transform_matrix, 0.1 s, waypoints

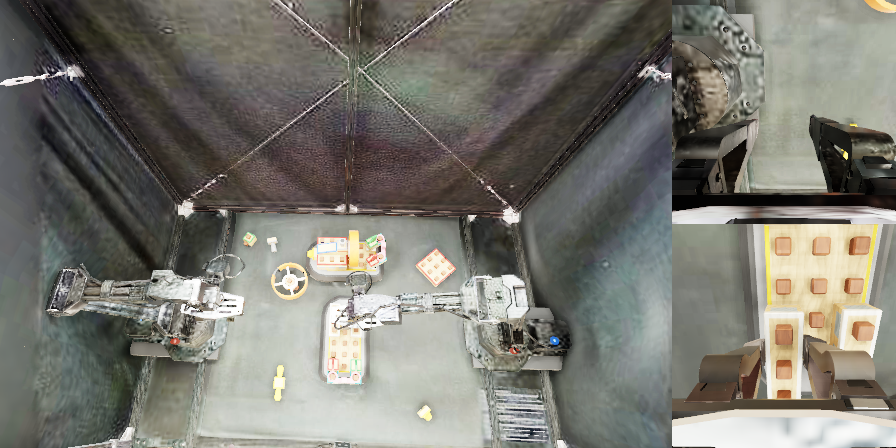R 8 -31 94, -1 0 -100, 1 100 0, 31. L -2 334 199, -1 0 -100, 0 -100 0, 44. Camera -219 19 1228, 44 2 -90, 3 -100 0
right matrix: -1.000 0.012 -0.005 0.008 0.012 1.000 0.004 -0.031 0.006 0.004 -1.000 0.094; gripper: 0.031
left matrix: 1.000 -0.002 -0.008 -0.002 -0.002 -1.000 -0.004 0.334 -0.008 0.005 -1.000 0.199; gripper: 0.044

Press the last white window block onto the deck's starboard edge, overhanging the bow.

right matrix: -1.000 0.018 -0.001 0.008 0.018 1.000 0.019 -0.032 0.001 0.019 -1.000 0.087; gripper: 0.000
left matrix: 1.000 -0.005 -0.009 -0.001 -0.005 -1.000 -0.008 0.333 -0.009 0.008 -1.000 0.200; gripper: 0.045
